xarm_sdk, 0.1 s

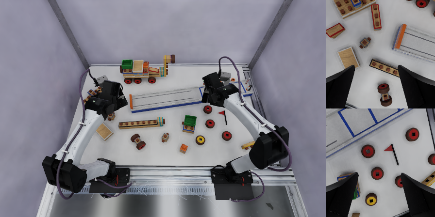R 333 -241 180, 57 -33 -75, -36 -92 13, 84. L 297 281 209, 65 28 -70, 45 -89 6, 84. Camera -173 15 960, 51 2 -86, 1 -100 -2
right.set_servo_cartesian([333.3, -241.4, 180.3, 170.2, -40.3, -14.9])
right.set_gripper_position(850)
left.set_servo_cartesian([297.0, 281.3, 209.0, 174.9, -45.1, 30.6])
left.set_gripper_position(850)

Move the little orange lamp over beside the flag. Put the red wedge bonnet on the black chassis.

right.set_servo_cartesian([328.8, -232.6, 177.8, 169.4, -38.6, -11.2])
left.set_servo_cartesian([298.0, 285.3, 204.6, 179.2, -43.1, 23.5])
